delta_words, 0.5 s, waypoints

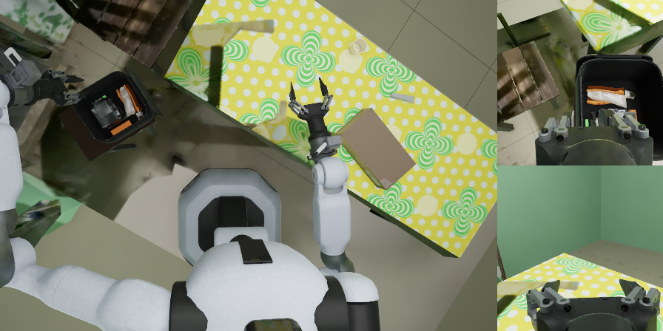R 285 993 169, -17 27 95, 98 2 17, 90. L -363 1011 143, 41 90 17, 53 -8 -85, 42. Camera 1156, 11 99 -9, 99 -11 0

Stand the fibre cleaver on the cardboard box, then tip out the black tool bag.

L right 16 down 50 away 18 tipnear 2 tipleft 2 close 5
